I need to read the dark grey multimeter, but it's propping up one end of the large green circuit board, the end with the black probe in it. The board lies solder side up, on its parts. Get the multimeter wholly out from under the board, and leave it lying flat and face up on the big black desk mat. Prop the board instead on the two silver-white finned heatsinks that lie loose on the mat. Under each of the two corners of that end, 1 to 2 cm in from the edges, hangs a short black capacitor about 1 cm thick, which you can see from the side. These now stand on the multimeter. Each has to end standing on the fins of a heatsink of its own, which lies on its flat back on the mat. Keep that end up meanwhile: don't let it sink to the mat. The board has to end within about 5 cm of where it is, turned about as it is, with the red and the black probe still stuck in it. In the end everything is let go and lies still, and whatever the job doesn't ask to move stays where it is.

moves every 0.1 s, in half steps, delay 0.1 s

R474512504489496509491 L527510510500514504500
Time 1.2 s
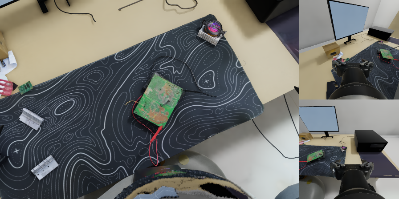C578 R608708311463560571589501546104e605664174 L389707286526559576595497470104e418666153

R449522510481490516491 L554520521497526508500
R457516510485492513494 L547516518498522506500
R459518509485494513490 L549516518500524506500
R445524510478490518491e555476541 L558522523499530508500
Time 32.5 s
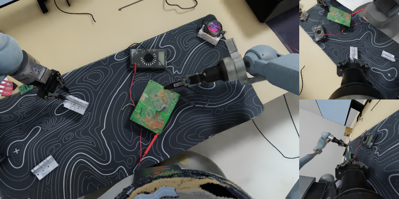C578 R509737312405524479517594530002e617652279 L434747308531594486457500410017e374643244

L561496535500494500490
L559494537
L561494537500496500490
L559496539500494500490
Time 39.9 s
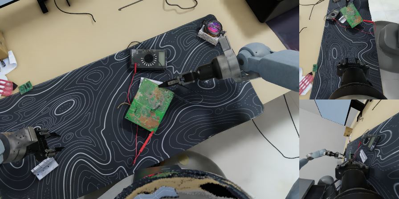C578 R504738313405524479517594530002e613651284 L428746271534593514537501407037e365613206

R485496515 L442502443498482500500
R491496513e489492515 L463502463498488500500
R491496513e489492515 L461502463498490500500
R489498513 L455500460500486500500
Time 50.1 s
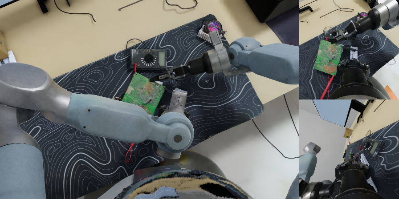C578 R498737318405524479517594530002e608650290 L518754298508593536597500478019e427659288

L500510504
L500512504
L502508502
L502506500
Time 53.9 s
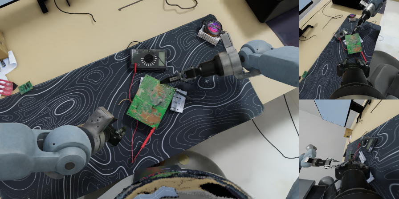C578 R506737316405523479516594529002e611649287 L477729283527592530574500432033e375621257

R513504493e498494504 L492498497
R517504493498498500498
R519506494 Le507482515
R516506495 Le507480517
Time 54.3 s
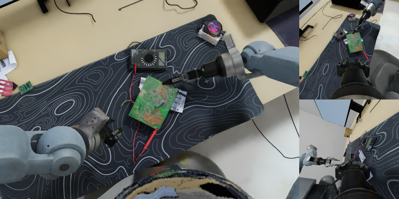C578 R508738315405522479516595528002e611648288 L475728282528591529573500431033e373619254

R512508497496500502498
R510510499492500503498
R508512501492500503498
R508512501494500503498
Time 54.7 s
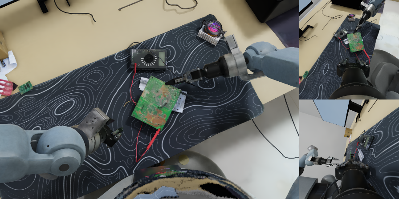C578 R510739315404520478514596525002e610650288 L475728282528591529572500431033e374617255

R506508500 Le507486513
R504506498 Le507486513
R502504498
R502504498
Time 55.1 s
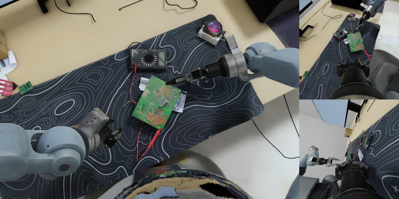C578 R511739316404518478513596523002e609652288 L475728282528591529572500431033e374616256

R502504498
R502502498
hold
hold
hold
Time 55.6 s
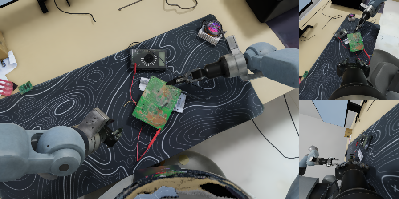C578 R511740316404518478513596523002e609652288 L475728282528591529572500431033e374615257

R502502500
R504502502
R504506504500500500514
R503508508500500500507
R503510508
R501512510
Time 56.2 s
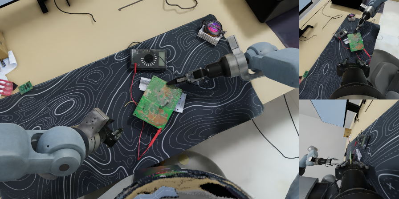C578 R512741316404519478514596523009e608653288 L475728282528591529572500431033e374615257

R501516510
R501516510
R503516510
R503514510
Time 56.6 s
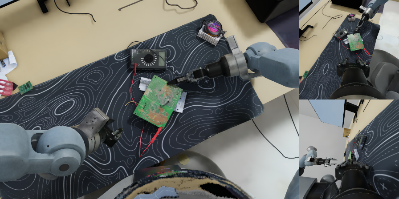C578 R513745317404519478514596523008e605656289 L475728282528591529572500431033e374615257

R501510508
R500506506
R498500506500500502512
R498498504500500500512
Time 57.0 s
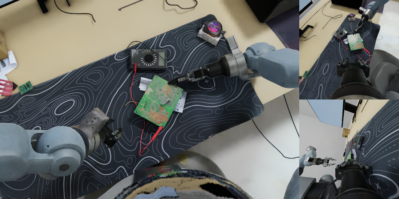C578 R513748318404519478513596523008e602658289 L475728282528591529572500431033e374615257

R498498502500500500509
R498496502
R496496502
R496498502
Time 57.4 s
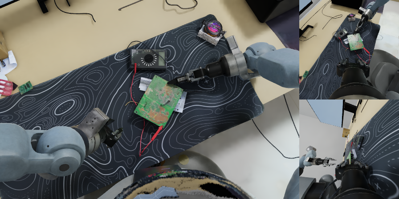C578 R513748319404519478513597522020e602658289 L475728282528591529572500431033e374615257

hold
R512498505
R525498508
R533502511
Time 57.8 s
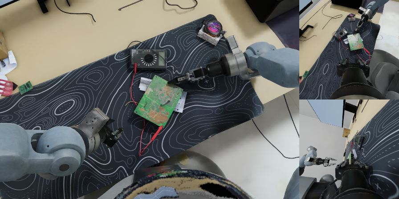C578 R514747319404518477513597522020e602658289 L475728282528591529572500431033e374615257

R537504509
R530484504
R524466502
R509434511e549456486
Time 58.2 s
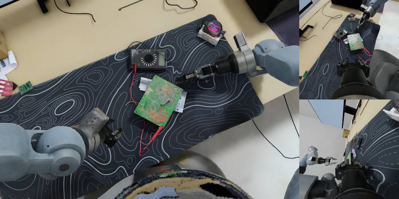C578 R521745321404519478514596522020e605656289 L475728282528591529572500431033e374615257

R497414514e551450486
R490398523
R490400519
R493440509
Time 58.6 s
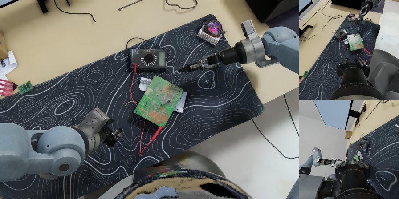C578 R522729324404519478514596522020e613646287 L475728282528591529572500431033e374615257

R494478501
R497500494
hold
hold
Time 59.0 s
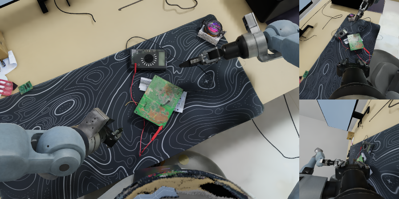C578 R521724325404519478513596523020e616643286 L475728282528591529572500431033e374615257

hold
hold
hold
hold
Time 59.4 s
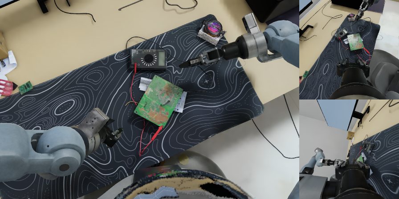C578 R521724325404518477513597523020e616643286 L475728282528591529572500431033e374615257

hold
hold
hold
hold
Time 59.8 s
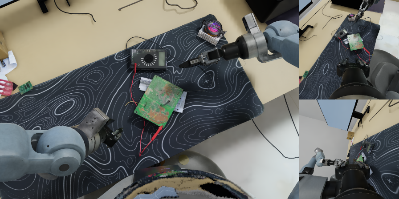C578 R521724325404518478513597523020e616643286 L475728282528591529572500431033e374615257

hold
hold
hold
hold
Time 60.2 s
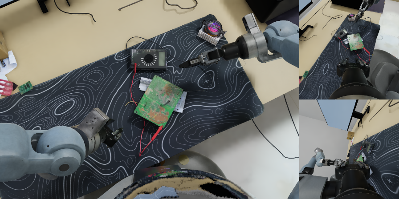C578 R521724325404518478513597523020e616643286 L475728282528591529572500431033e374615257

done
